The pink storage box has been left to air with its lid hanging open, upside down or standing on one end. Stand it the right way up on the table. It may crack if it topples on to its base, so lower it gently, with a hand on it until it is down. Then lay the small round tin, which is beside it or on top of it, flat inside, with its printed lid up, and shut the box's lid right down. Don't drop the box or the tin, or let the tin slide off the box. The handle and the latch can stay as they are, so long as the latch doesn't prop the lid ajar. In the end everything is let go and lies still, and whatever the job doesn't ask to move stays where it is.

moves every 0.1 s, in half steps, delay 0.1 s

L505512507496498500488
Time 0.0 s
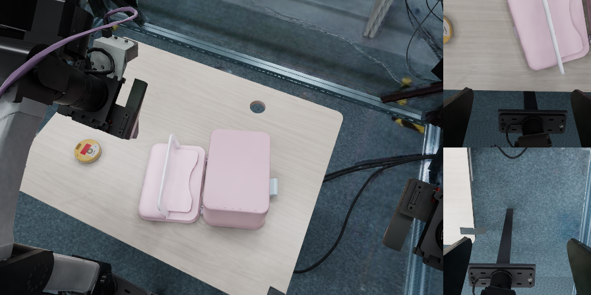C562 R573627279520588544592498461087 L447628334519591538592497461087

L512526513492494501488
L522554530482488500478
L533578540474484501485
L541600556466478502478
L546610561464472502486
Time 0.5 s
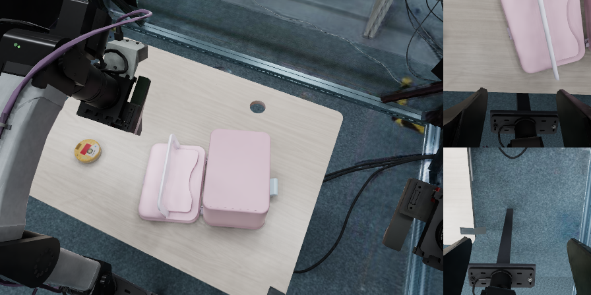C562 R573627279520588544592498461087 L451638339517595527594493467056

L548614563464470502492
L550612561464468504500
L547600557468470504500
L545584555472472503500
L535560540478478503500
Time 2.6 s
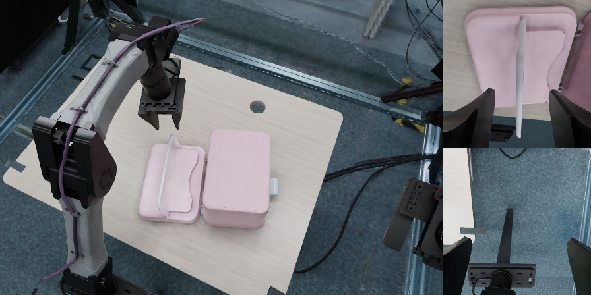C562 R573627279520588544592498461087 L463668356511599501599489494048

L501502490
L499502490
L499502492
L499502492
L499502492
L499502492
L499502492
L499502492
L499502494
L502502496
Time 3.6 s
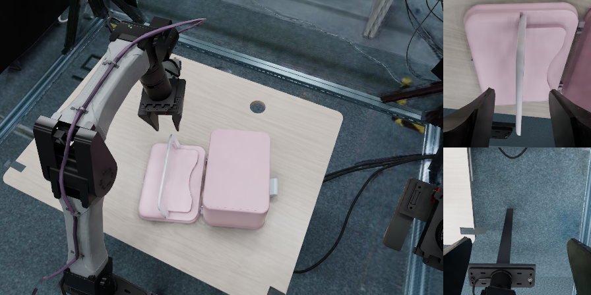C562 R573627279520588544592498461087 L463667356511599500599489494048

L502502496
hold
L502508496
L502514496
L502526496
L504538498
L506546503
L509548509506500497500
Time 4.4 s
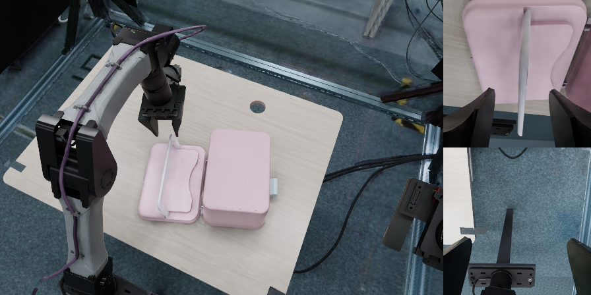C562 R573627279520588544592498461087 L462673353509599495599491495048

L512548513509500495500
L512548515511500495500
L512544517511500495500
L512536519513500494500
L512526519513500494500
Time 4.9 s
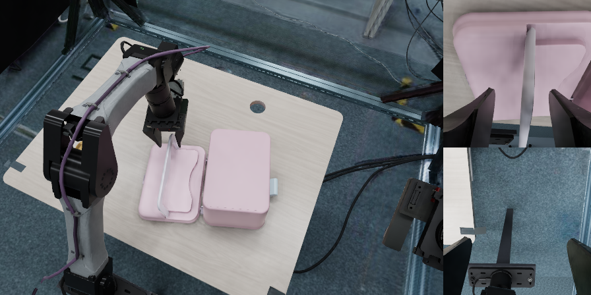C562 R573627279520588544592498461087 L463683352509599493599491494048

L510520515511500495500
L508510515512500497500
L508502513510500497500
L505500511510500497500
L505498509508500497500
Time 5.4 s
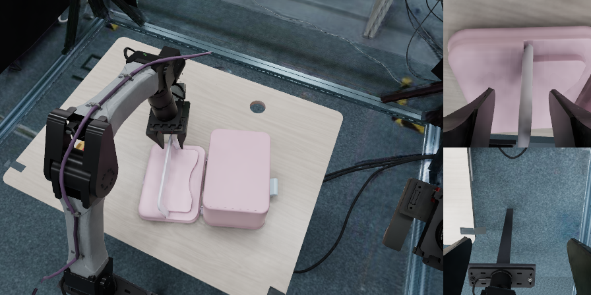C562 R573627279520588544592498461087 L464686353510599495599490494048

L503498510508500497500
L503498508508500497500
L503498508506500497500
L503498508506500497500
L503496508506500497500
L503496508506500497500
L503496508506500497500
L503496508506500497500
L503496508506500497500
L503496508506500497500
L503498506506500497500
L500496504
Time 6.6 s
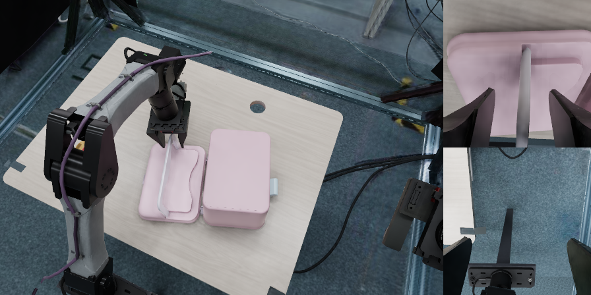C562 R573627279520588544592498461087 L464686354510599497599489494048

L500496500
L500492502
L500492500
L500490500
L498492500
L498492500
L498490500
L498490500
L498490500
L498490500502500500460
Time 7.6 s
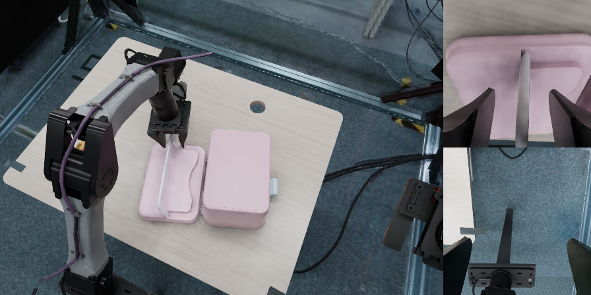C562 R573627279520588544592498461087 L464687354511599497599489494048

L498492498502500500460
L500492500502500500469
L498492500502500502491
L496492500502500502492
L496492500502500502492
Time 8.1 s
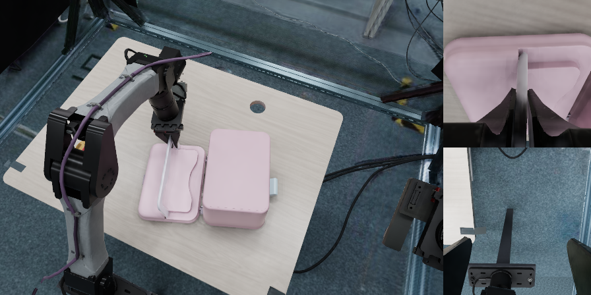C562 R573627279520588544592498461087 L465687354511599497599489494009

L496492500
L496492500
L496492500
L496492500
L504488502504504502492
L510484503504506500492
L526468511508514499492
L539450520514520498492
L553432526518530498492
L559428525518536496492
L565434518518538496492
L568448514516542496492
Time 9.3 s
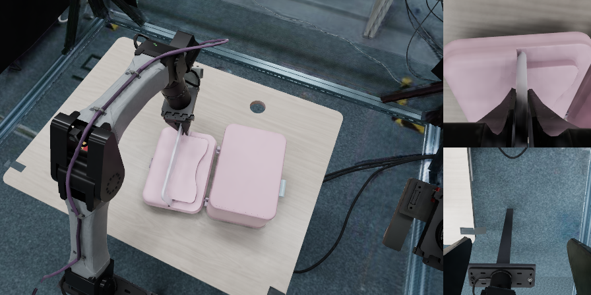C562 R573627279520588544592498461087 L476673360515598510596488476009

L578464511518544496492
L586472512519548494492
L592478507523550491492
L596480509525552489492
L601476506528552485492
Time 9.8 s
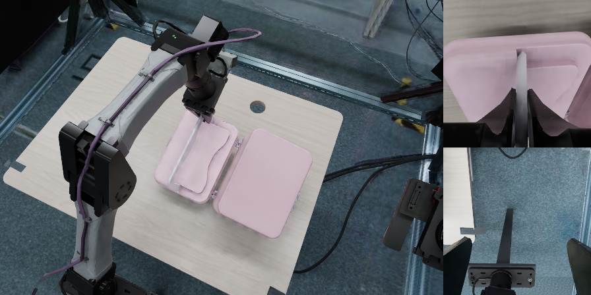C562 R573627279520588544592498461087 L491664360523596519586490449009

L608462509532554478492
L612450509537554471492
L616436506540554467492
L615424504544554462492
L613414501545554456492
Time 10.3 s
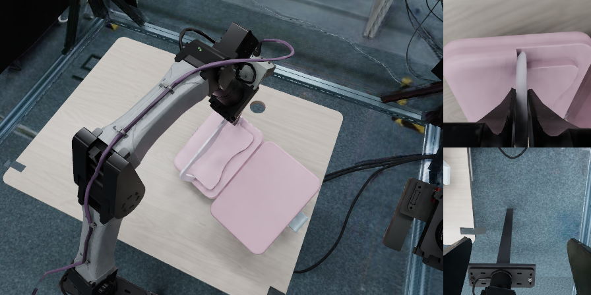C562 R573627279520588544592498461087 L509661359538590524565493425009

L609408501545552452492
L605404505546552446492
L596406509545548442492
L588408510543548440492
L572408510541542441492
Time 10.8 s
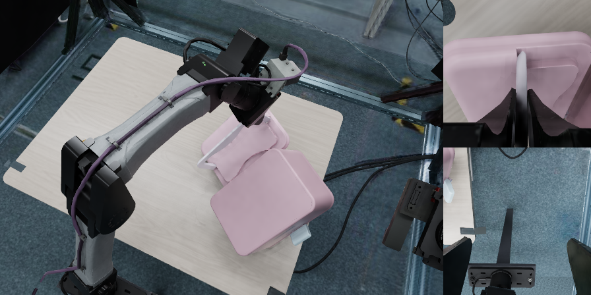C562 R573627279520588544592498461087 L522655355561576523541495409009

L562408511539538443492
L547412508536532445492
L537416508534528448492
L524420511532524448492
L517422510530522450492
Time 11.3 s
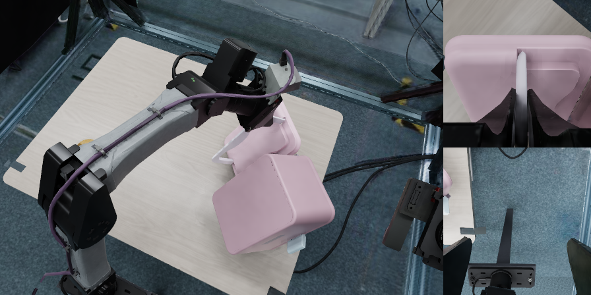C562 R573627279520588544592498461087 L526652352579559518525496403009

L513428510530522450492
L511432511528520450492
L505436511527520452492
L499442512527518452492
L495448511525516455492
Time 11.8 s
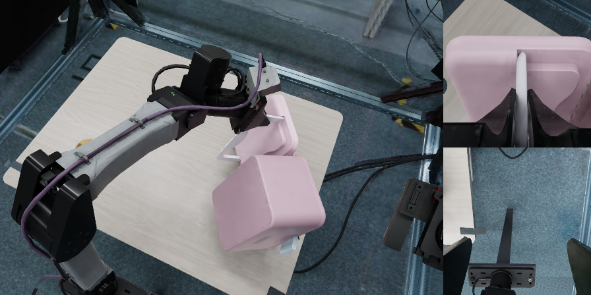C562 R573627279520588544592498461087 L524649352590541514516498401009

L491452509523514457492
L491458509520512461492
L489462507520512463492
L485466508518510466492
L483470506516510468492
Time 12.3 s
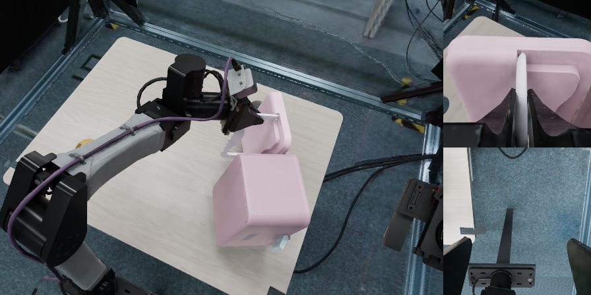C562 R573627279520588544592498461087 L520648352597523511511499401009

L480474504515508470492
L480478504513508472492
L480480504513506472492
L480484502513506474492
L480486504511506474492
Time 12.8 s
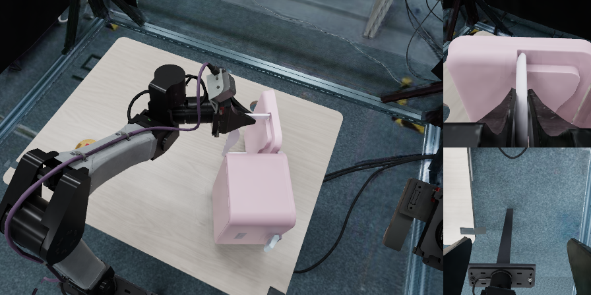C562 R573627279520588544592498461087 L515648352599510510510499400009

L480490504511506476492
L482496504508506479492
L484502504504506483492
L488506503501504488492
L490510503497504490492
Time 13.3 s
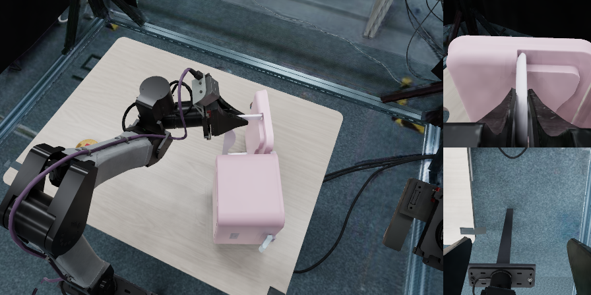C562 R573627279520588544592498461087 L512649352600501508508499400009

L492508503497502492492
L497508504497502494492
L498508504
L498508504
L498506504
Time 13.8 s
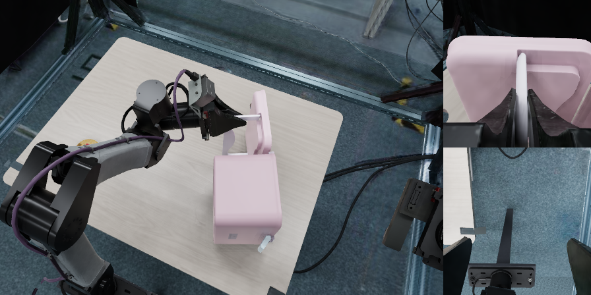C562 R573627279520588544592498461087 L511649351600499508508499400009

L498506504
L498506504
L498506504
L498506504
L498506504
L498506504
L498506504
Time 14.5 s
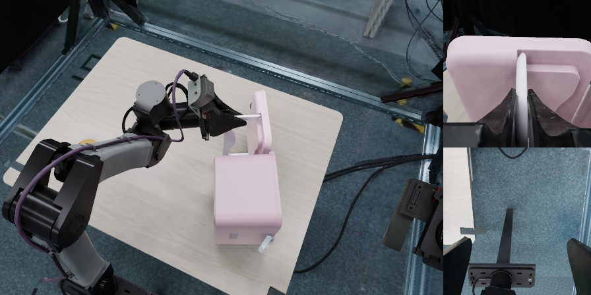C562 R573627279520588544592498461087 L511649352600497507507499400009

L498504502
L498504502
L498506502
L498504502
L498504502
L498504502
L498504502
L498504502
L498504502
L498504502
L498504502
L498504502
L500504500
L500504500
L500504500
L496506500498500498492
L492508501498500496492
L488508499499500494492
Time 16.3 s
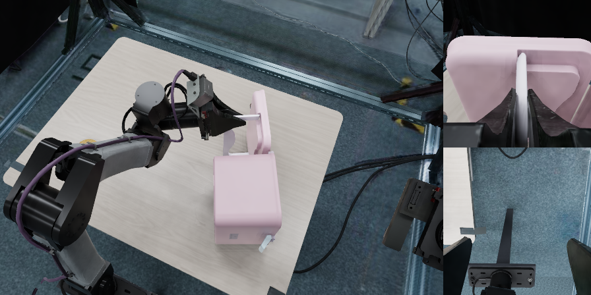C562 R573627279520588544592498461087 L510649352600496507506498400009

L486508500499500492492
L490508499499500494540
L496506500498500496540
L500504500502500498530
L504496498508502499500
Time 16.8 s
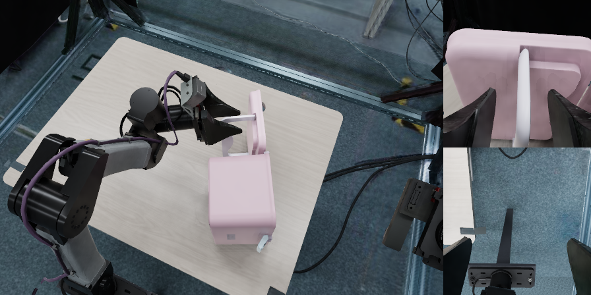C562 R573627279520588544592498461087 L508651352600494507507493401047

L504496498510500499500
L504498500510500499500
L504498500510500499500
L504498500512500499500
L504498500512500501500
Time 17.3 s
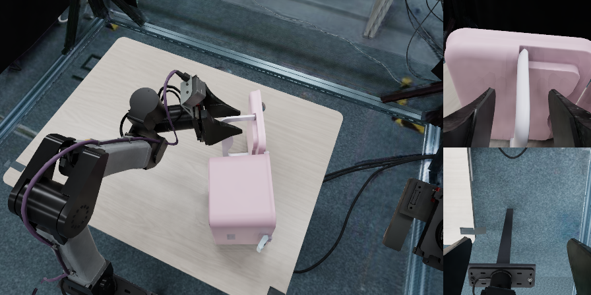C562 R573627279520588544592498461087 L508651352600494507507492401047

R493502511507502505495 L498494498510500503500
R487506522513504510495 L490492499511500505500
R473512546529508523491 L477484497509498511500
R461514565542512533493 L465472494510496517500
R448506583558514543489 L456456489513496521500
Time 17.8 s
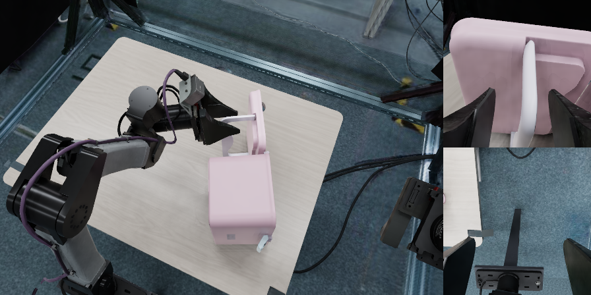C562 R571632283513587547591508458077 L505652353599498510510489401047

R439496598568516548493 L454450485515498522500
R432492605571512556489 L452460488513498525500
R430488607572508562493 L452466490509498525500
R426482602568502566489 L442476489505492528508
R421478594567496571493 L430484486501486528508
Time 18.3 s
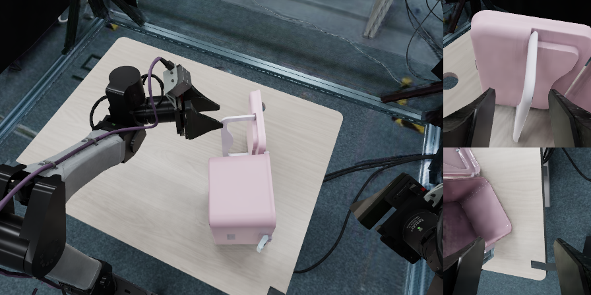C562 R560640296492570571575551457061 L495646353598511516517490402050

R415472579563488571492 L408504487493472529513
R409468567559480571500 L388522493488458532508
R405462550553472568500 L371542497482446532513
R406460536546468565500 L363562496476440535509
R406460519540462562500 L356574495472438536513
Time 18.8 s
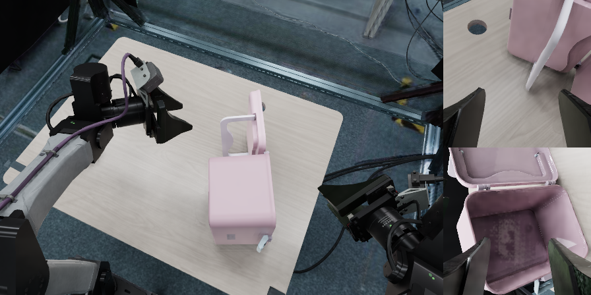C562 R545645306463541583544587477053 L472651353586530540547481414070

R406468509531458559500 L356574495470436538508
R413476500525456553500 L354570495470436538512
R421484493518456548500 L354566493471436540508
R436480490514462537500 L350564494471436540506
R450476488513468527500 L350564492468436538500
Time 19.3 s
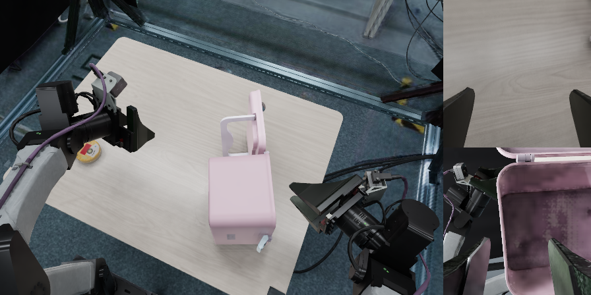C562 R531646307437517576515598491053 L442665354554557562583476450085

R468474488512478515500 L348564494468436538500
R481480490509484507500 L348568496464434537500
R487488492506488503500 L355564499466438534500
R489494493504492503500 L361550503468442534500
R489498493502492504500 L386526508480454531500
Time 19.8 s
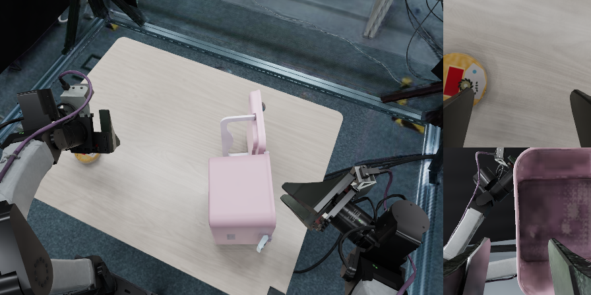C562 R529643306431509572510599497053 L414681352514579560599486496086

R491500493500494502500 L410510509485466528500
R491502493500494502500 L444498507492482521500
R491504493500494502500 L467488508498492514500
R491504493498494502500 L483484508501500512500
R491504493498494502500 L489484509501502510500
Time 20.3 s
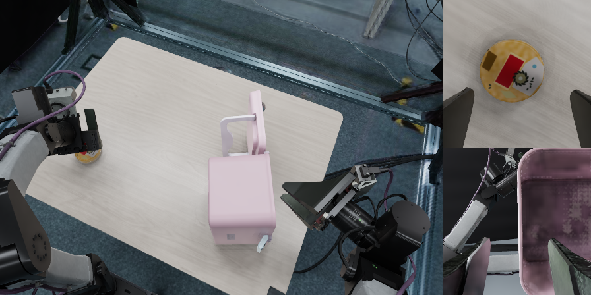C562 R528643306431509572510599498053 L404684352498584555599494512086

R491504493500494502500 L491484511501504508500
R491502493498494502500 L493484511501506508500
R491504493498494502500 L493482511503506508500
R491504493498494502500 L493484509503506508500
R491504493498494502500 L493484509503506508500
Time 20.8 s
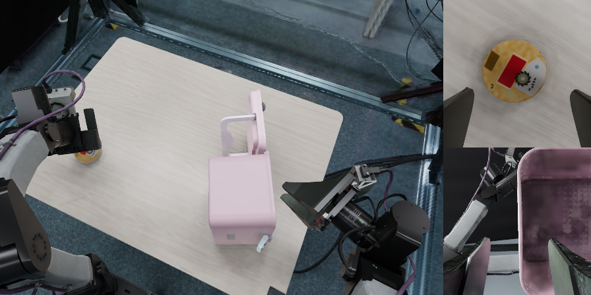C562 R528643306431509572510599498053 L404684352498584554599494513086

R491504493498494502500 L493484509501506508500
R491504493498494502500 L493484509501506508500
R491504493498494502500 L493484509501506508500
R491504493498494502500 L493484511503506508500
R491504495498494502500 L493484511503506508500
R494504497 L495486509503506508500
R496504498 L495488507501506506500
L495488509501506506500
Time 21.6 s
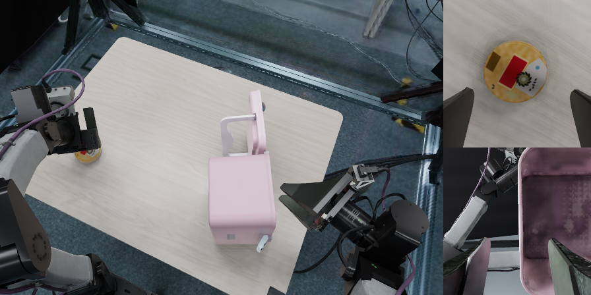C562 R528643306429508570510600498053 L404683352497584555599495514086

L495488509501506506500
L497490506501506506500
L497492504501506506500
L497492504501506506500
L497492504501506506500
L497492504501506506500
L497492504501506506500
L497492504501506506500
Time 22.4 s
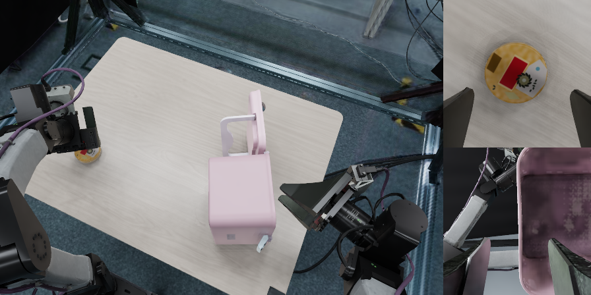C562 R527643306429509570509600497053 L404683353497584555599495513086

L498492504501506506500
L500496502
hold
hold
hold
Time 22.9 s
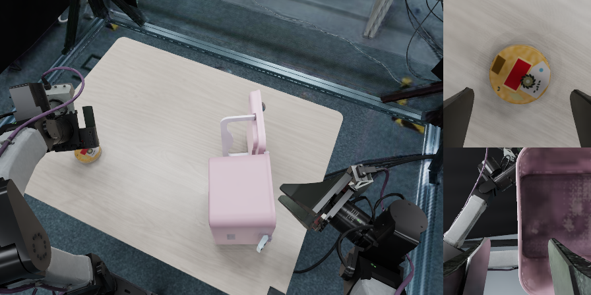C562 R527643306429509570509600497053 L403682353496583555599497511086

R495500505 L500504500
R491500509 L498510500
R482500520 L496522502
R478498531 L497536504
R473496544504506498500 L499548506
R472492552506508497500 L498556504
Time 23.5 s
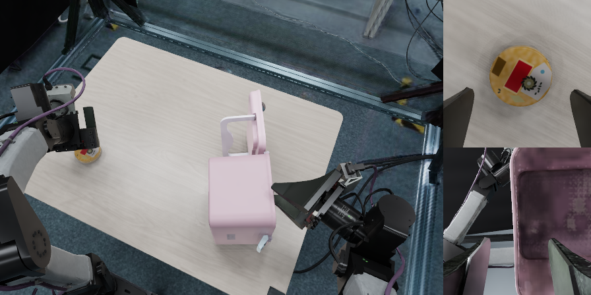C562 R522645307426509566508600495053 L403685353496584554599498511086

R476486555508510497500 L498554504
R481480559510512497500 L499548506
R490472554511512495500 L499542508506500501500
R498470547513512494500 L499538508506500501500
R507472537512512497500 L499532506
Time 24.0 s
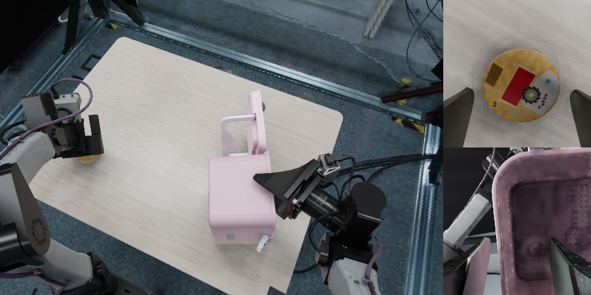C562 R515647313426511566508599493053 L403693353496584553599498511086

R510474531512510497500 L498528504
R511476527510510497460 L500520504
R511474523512508497460 L500516502
R511472523512508497463 L500514502
R510484519506508497486 L502514498
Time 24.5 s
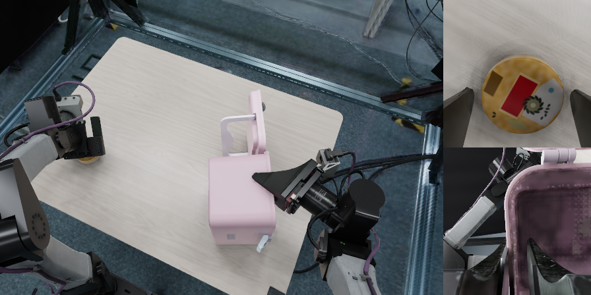C562 R515645314426508567508600497006 L402695354496584555599498511086

R510492517502508498495 L502514498
R510496517498508498500 L502514498
R510496517498508498500 L502514498
R510496517498508498500 L502514496
R510496517496508500498 L502514498
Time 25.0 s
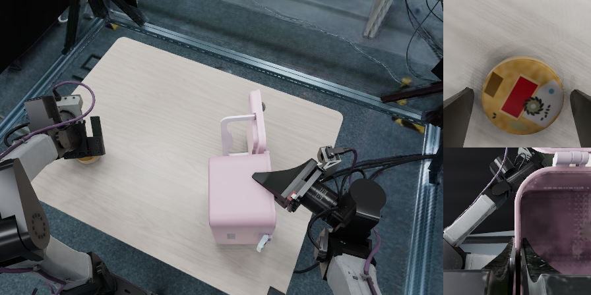C562 R515644315426507567510600499004 L402695354496583555599498511086

R510494517496508500498 L502512496
R510496517496508500498 L502510498
R510494517496508500498 L502510498
R510494517496508500498 L502510498
R510496517496508500498 L502510498
R510494517496508500498 L502510498
R510494517496508500498 L502510498
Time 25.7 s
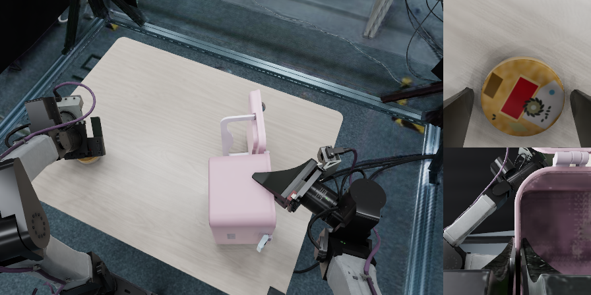C562 R515644315426507567510600499004 L402695354496583555599498511086

R510494517496508500498 L502508498
R510494517496508500498 L502506498
R510496517496508500498 L502506498
R510494515496508500498 L502506498
R508496513498508500498 L502506498
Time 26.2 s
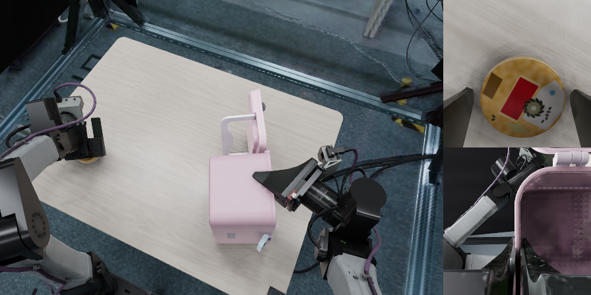C562 R515644315427508567510600499004 L402696354496583555599498511086

R507498511498506500498 L502504498
R507498509498506500498 L502504498
R505496509498506500498
R507496509496506500498
R505496509496506500498
R505496509496504500498
R505496507
R505496507
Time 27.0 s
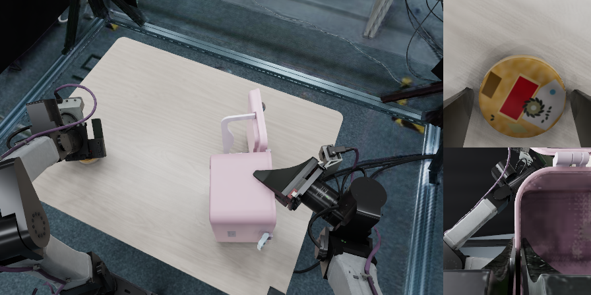C562 R515644316427508568510599499004 L402697354496583555599498511086

R505498507
R505498507
R505498507
R505498507
R498496502498504496498 L500500500500500498460
R492494497501502492498 L500500500500500498460
R479490494500504482498 L500500500500500500460
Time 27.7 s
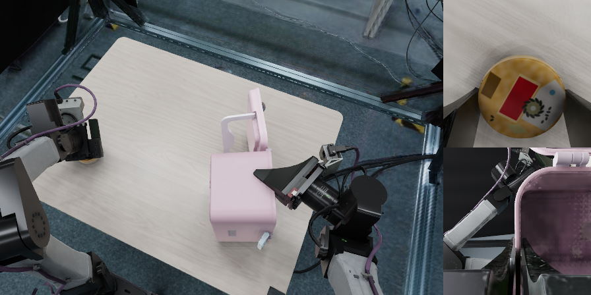C562 R515644316427509568511599499004 L402697354496583555599498511069

R469484490501508474498 L500500500500500500460
R456480487499510462498 L500500500500500500460
R450480484502512451498 L500500500500500500460
R446484486501512443498 L500488500
R448490490503514439498 L500476500
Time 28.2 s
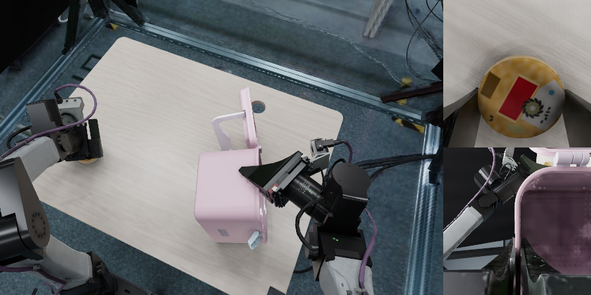C562 R505641316434525571530595494003 L402697354496583555599498511069

R453498496503518437498 L500450500
R460506501502520435498 L500424500
R467514508500522434498 L498394502
R475522513498524432498 L497370506
R483532524498524432498 L498364502
